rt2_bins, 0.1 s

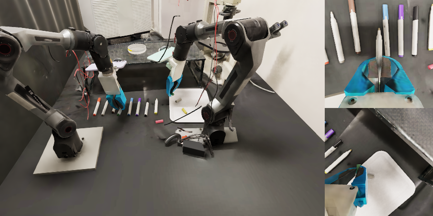R 256 -141 58, 23 15 -96, 58 -82 2, 9. L 173 92 50, 15 -16 -98, -19 -97 13, 10. Camera -499 -22 569, 78 -8 -62, -11 -99 -1

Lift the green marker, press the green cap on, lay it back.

0 124 134 128 130 121 163 255 115 123 128 115 131 122 255
